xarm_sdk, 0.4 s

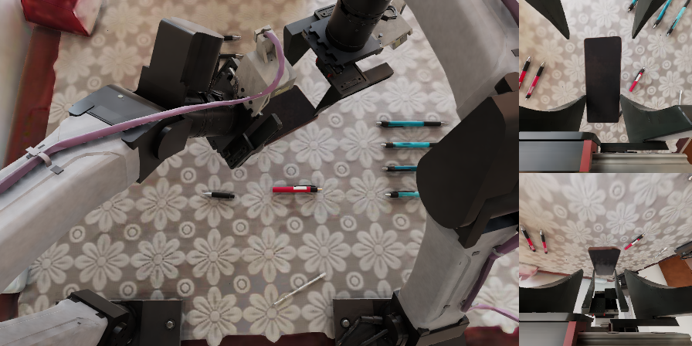R 358 -77 150, -11 14 -98, -86 -50 2, 86. L 304 14 111, 34 -61 -72, -86 -50 1, 70. Camera 85 -1 609, 28 -1 -96, -1 -100 0
right.set_servo_cartesian([358.4, -76.7, 150.0, 178.9, 10.2, -59.9])
right.set_gripper_position(837)
left.set_servo_cartesian([303.6, 14.4, 110.7, 179.1, -44.0, -59.2])
left.set_gripper_position(681)

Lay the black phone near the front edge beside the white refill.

right.set_servo_cartesian([353.7, -69.7, 143.9, 178.8, 9.7, -60.1])
right.set_gripper_position(850)
left.set_servo_cartesian([303.7, 14.3, 111.0, 179.1, -44.0, -59.2])
left.set_gripper_position(285)
